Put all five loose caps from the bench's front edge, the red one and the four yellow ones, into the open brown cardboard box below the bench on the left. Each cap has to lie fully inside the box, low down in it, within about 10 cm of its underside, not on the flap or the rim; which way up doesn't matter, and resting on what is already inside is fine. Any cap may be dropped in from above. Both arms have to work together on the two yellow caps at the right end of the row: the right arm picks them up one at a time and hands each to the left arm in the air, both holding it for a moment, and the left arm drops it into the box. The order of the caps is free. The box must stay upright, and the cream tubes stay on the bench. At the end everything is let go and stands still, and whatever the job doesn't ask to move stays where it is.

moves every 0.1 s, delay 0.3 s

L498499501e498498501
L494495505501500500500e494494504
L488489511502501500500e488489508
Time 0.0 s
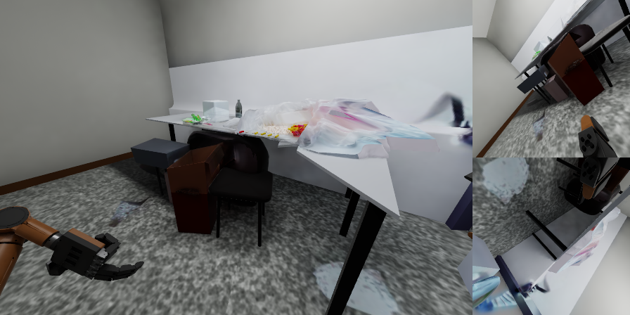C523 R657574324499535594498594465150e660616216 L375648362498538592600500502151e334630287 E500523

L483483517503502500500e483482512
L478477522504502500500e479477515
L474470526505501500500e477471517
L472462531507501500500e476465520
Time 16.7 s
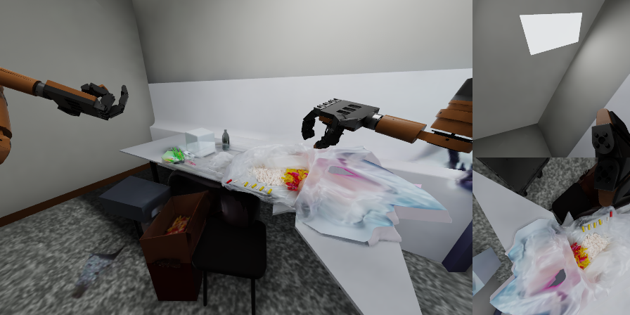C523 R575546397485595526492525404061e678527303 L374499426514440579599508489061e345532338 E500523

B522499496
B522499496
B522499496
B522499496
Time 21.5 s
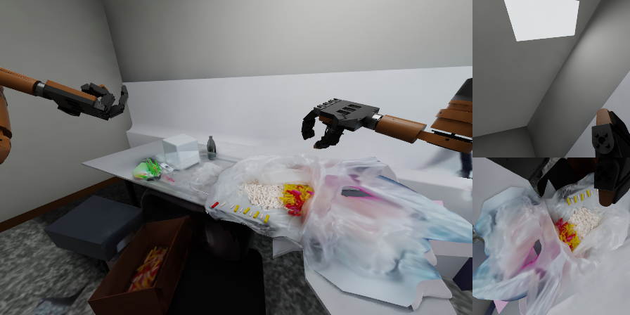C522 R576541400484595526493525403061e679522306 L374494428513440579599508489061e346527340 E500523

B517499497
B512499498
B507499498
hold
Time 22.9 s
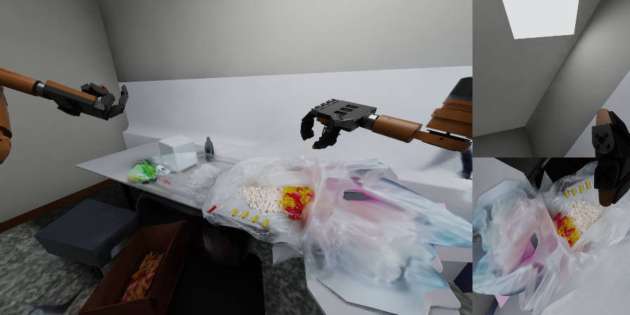C522 R573544405489596527490526404061e673521312 L371495431513440579599508489061e343528343 E500523

R476530524502509490500e452501534
R471535520502510491500e445509536
R465541514502510492500e439517536
R460546506501509494500e436526534
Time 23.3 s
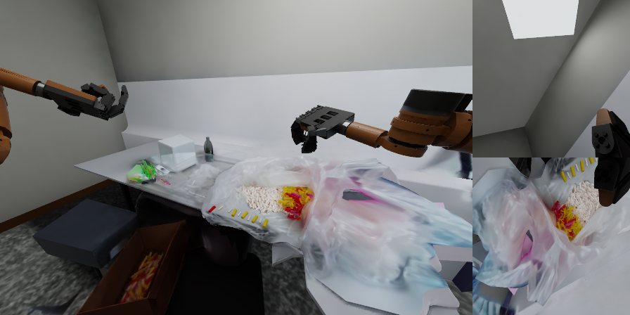C522 R568553417507595530481531407061e658520323 L371495431513440579599508489061e343528343 E500523

R457552497500509496500e435536529
R458557487498510498500e435544523
R460561477497509500500e438549515
R465562468496509502500e443552507
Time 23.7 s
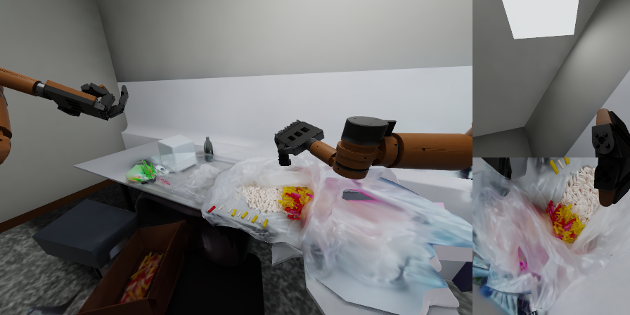C522 R554570422521593531470536412061e633528337 L371495430513440579599508489061e343528343 E500523

R471563461494510503500e448553500
R477560457493510503500e454551494
R483554456492510503500e460546489
R488546457492509503500e468540487
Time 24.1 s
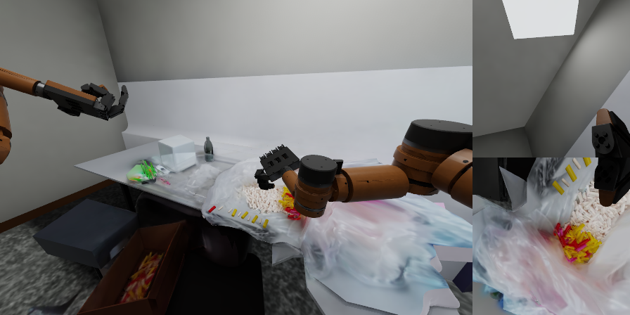C522 R539595412524594523456532416061e608548343 L371495430513440579599508489061e343528343 E500523

R492537462493507502500e475532487
R495528471495506501500e482523489
R497516483497504501500e489513493
R498506493e497505498
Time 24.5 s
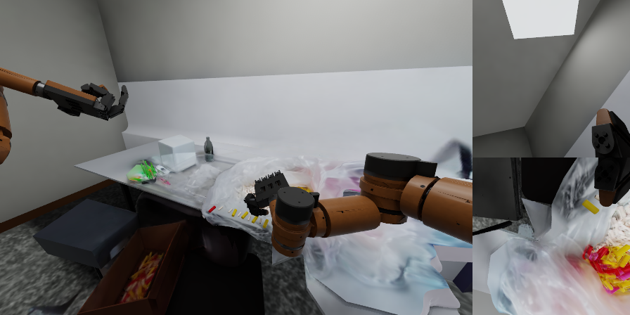C522 R533616395522597509443521421061e593566340 L371495430513440579599508489061e343528343 E500523

hold
hold
hold
hold
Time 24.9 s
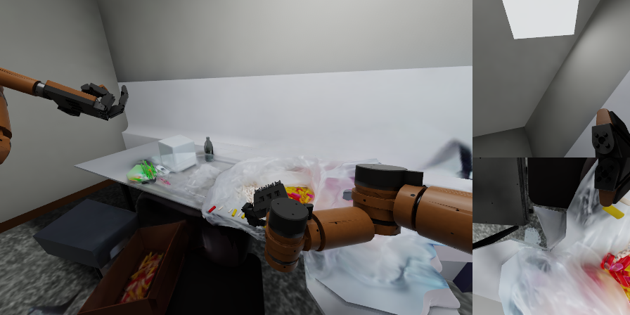C522 R532621389522598505439517423061e588572337 L371495430513440579599508489061e343528343 E500523

R501505502
R501509505
R501511506
R501511506
R501511505
R501511505
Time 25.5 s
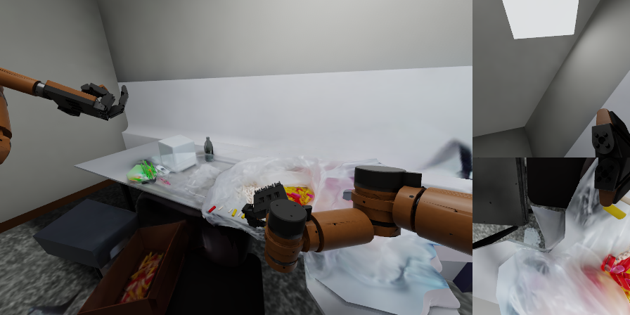C522 R532624390521598505439517423061e589573337 L371495430513440579599508489061e343528343 E500523

R501512506
R501512506
R502512504
R504512503
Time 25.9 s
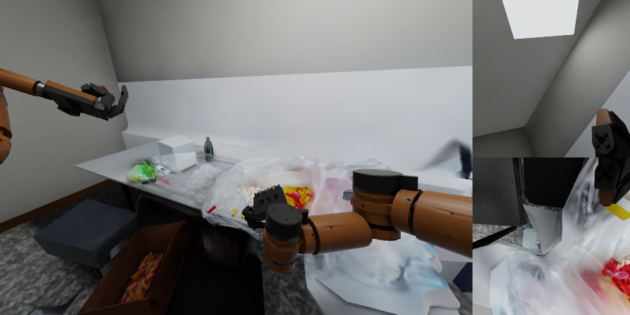C522 R532629392521598505439517423061e589576337 L371495430513440579599508489061e343528343 E500523

R503511501
R502509500
R501505500500499500490
R500502500500499500490e503507500
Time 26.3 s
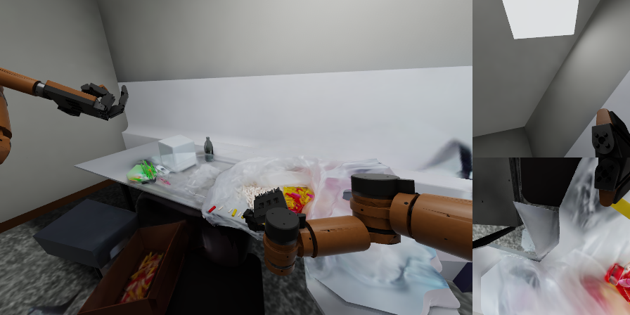C522 R533634394521598505439517423061e590579336 L371495430513440579599508489061e343528343 E500523

R500502500500500500489e501507499
R500503500500500500490
R500494500500500500486
R501486500500500500489
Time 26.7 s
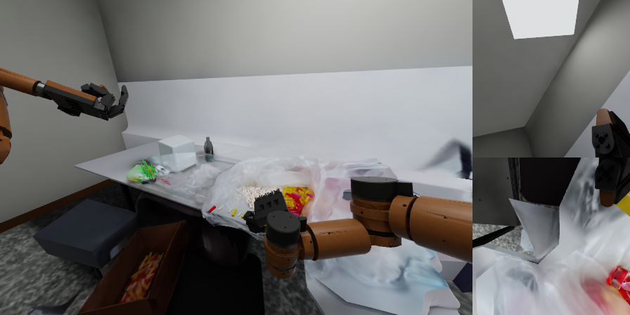C522 R533635394522598505439517422047e590581336 L371495430513440579599508489061e343528343 E500523

R491469504499497506500
R480456508498495512500
R478451511498494514500
R479451510498494515500
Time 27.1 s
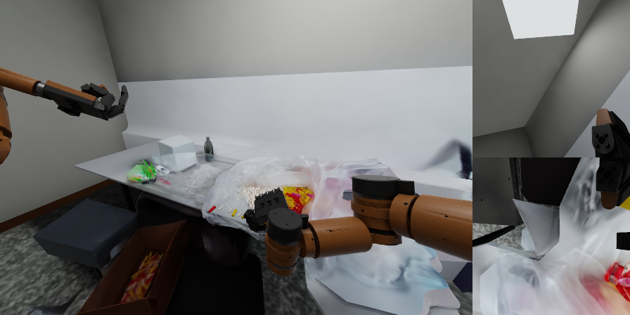C522 R532631394520598505440516422027e592579337 L371495430513440579599508489061e343528343 E500523

R480451510498494515500
R479451510498494514500
R479451510498494514500
R479451510498494514500
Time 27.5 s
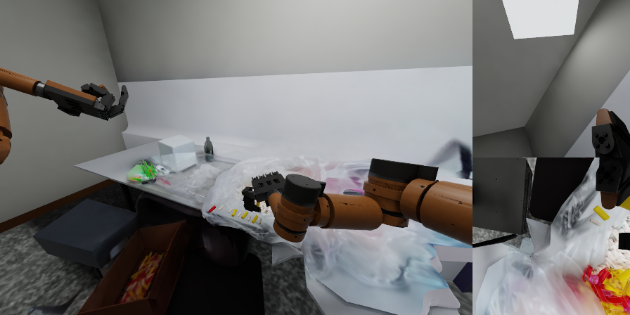C522 R523611398499600502446501416029e598569342 L371495430513440579599508489061e343528343 E500523

R480451510498494514500
R479452510498494514500
R489473506499497508500
R499493502
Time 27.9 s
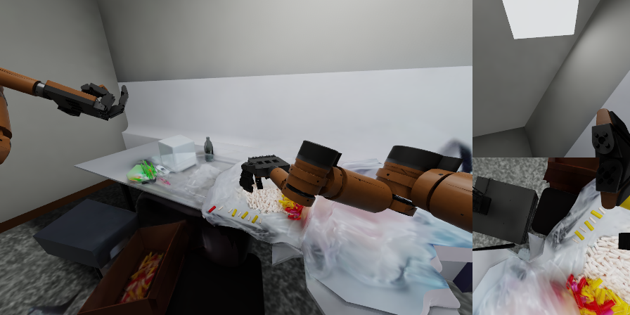C522 R513590402478597498455488411029e603562344 L371495430513440579599508489061e343528343 E500523

hold
hold
hold
L503500502500500501500e501500500
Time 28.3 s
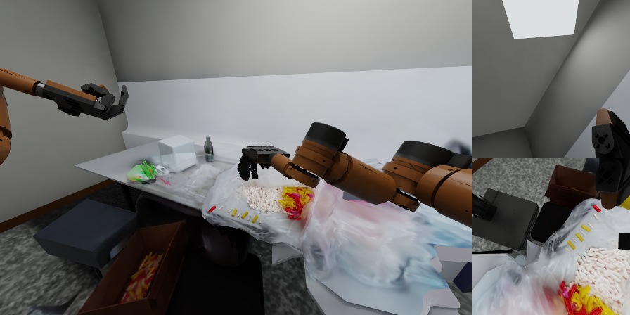C522 R509581404468595496460483410029e605559345 L371495430513440579599508489061e344528343 E500523

L512502507501499505500e504499501
L525505513502499510500e507498502
L538508517503498514500e511496503
L550511520504498518500e514496503
L560516521506499521500e522494505
L571522520507500524500e523495505
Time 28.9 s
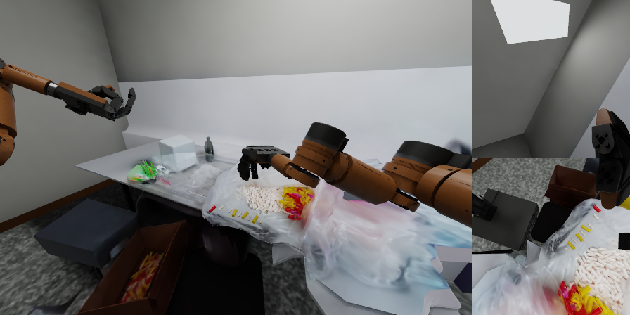C522 R509581404468595496460483410029e605559345 L379496435518439577598518492061e346527343 E500523

L580528517510502526500e525495504
L587536513512504527500e525497504
L592545505513507527500e527498504
L594554496513509526500e528499504
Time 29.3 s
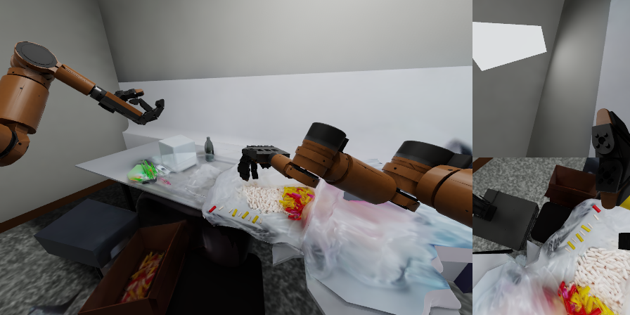C522 R509581404468595496460483410029e605559345 L407504443537440571587550497061e354525345 E500523

L595562486513512525500e528500503
L593569476513516523500e529501503
L586575467512518521500e527503502
L575579459510519519500e526503501
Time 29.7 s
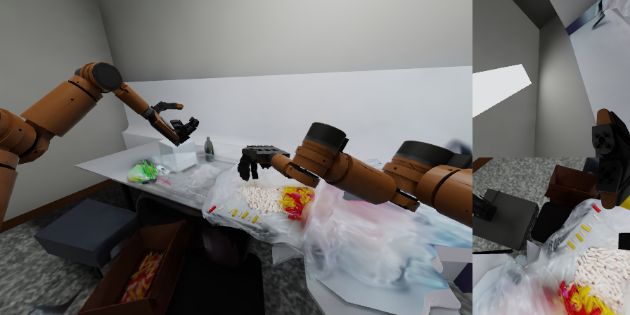C522 R510581404468595496460483410029e605559345 L446524443566447553561579503061e366525346 E500523

L564579453508519517500e524504501
L552575451506518514500e523505500
L540567452504517511500e519504500
L528556458502514509500e516504499
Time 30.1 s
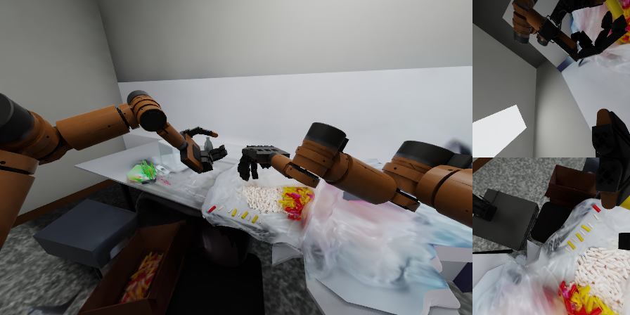C522 R510581404468595496460483410029e605559345 L481555428590463523537593505061e377525347 E500523

L518542468501510507500e512503499
L510524481500506504500e507502500
L503509493e502501500
hold
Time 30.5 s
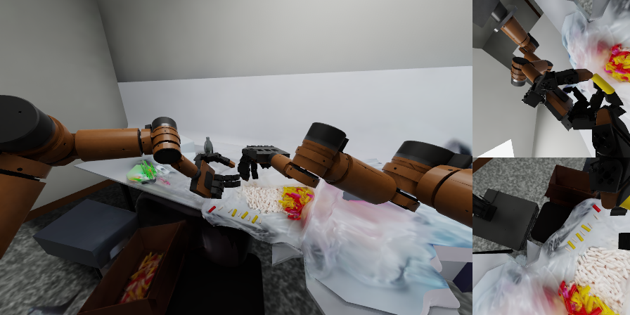C522 R510581404468595496460483410029e605559345 L497581409597477500523597504061e385527347 E500523

hold
hold
hold
L510497501e510502499
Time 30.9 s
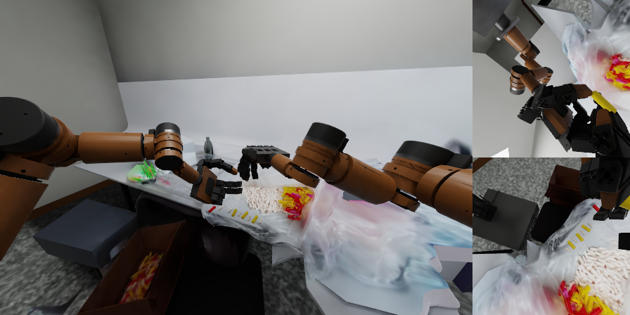C522 R509581404468595496460483410029e605559345 L498586406598479497521598503061e387528346 E500523

L529493501501500500500e527506497
L533493499e530507496
L518497498e515504498
L504500499
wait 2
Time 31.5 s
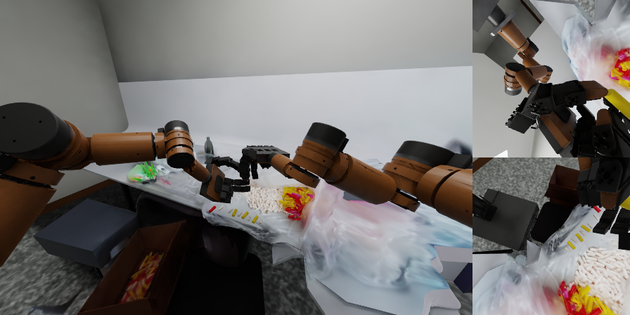C522 R510581404468595496460483410029e605559345 L508583406598479496521598504061e395529345 E500523

hold
L499500500501500500477
L499500501501500500477
L499500501500500500490
L500501500500500500490
L500500500500500500492
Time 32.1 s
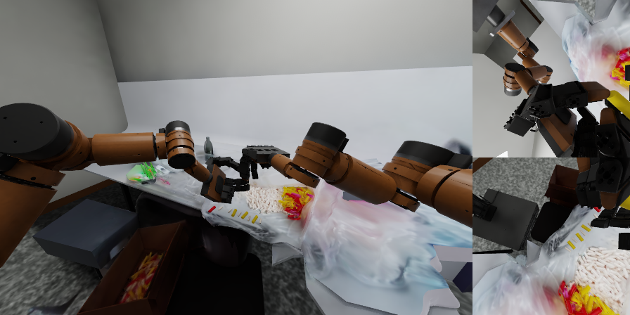C522 R510581404468595496460483410029e605559345 L508583406598479496521598504037e395530345 E500523

L500500500500500500492
L500500500500500500490e502494496
L500500500500500500493e503493496
hold
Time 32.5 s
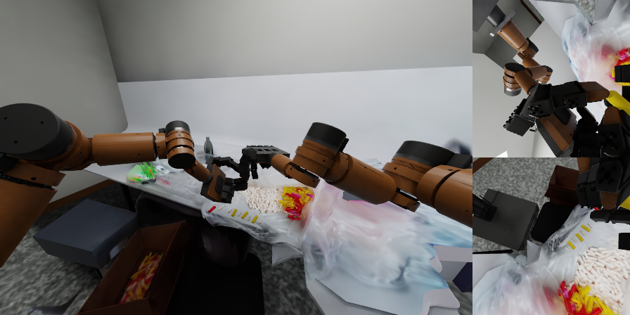C522 R509581404468595496460483410029e605559345 L508583406598480496521598504020e395530345 E500523

hold
hold
hold
hold
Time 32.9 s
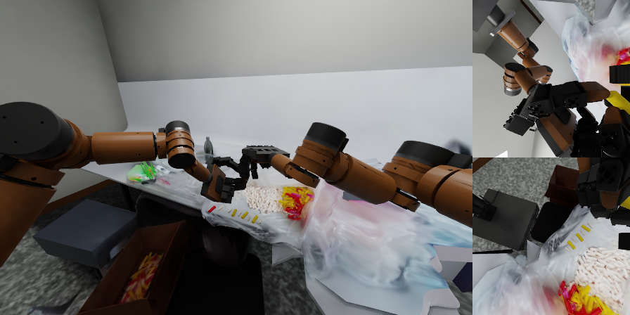C522 R509581404468595496460483410029e605559345 L508583406598479496521598504012e396528344 E500523

R499500500500500500519
R499500499500500500519
R499499497500500500533
R498499496500500500525
R504485496500500500508
R510471496
